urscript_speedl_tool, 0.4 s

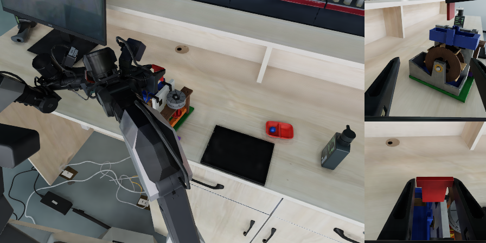R -65 500 588, 54 25 80, 84 -9 -53, 39. L -206 564 634, 99 -17 -1, -1 -1 -100, 80. Camera 704, 1 78 63, 100 -2 0

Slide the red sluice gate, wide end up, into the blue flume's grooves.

speedl(in_tool([-0.008, -0.028, -0.020, 0.01, 0.10, 0.13]), a=5) # right
rq_move(187) # right
speedl(in_tool([-0.001, 0.000, -0.001, 0.00, 0.00, 0.00]), a=5) # left
rq_move(62) # left
